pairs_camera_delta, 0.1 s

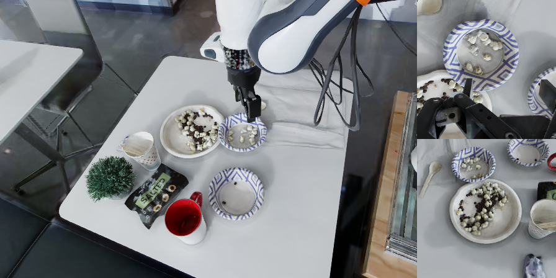R 98 -77 682, 14 58 80, 28 75 -60, 81. Camera 686, -16 -57 -81

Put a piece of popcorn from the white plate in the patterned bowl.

position x=+10 y=-8 z=-12 rotation rx=+1.4 ry=+1.3 rz=+0.2 grip=+7
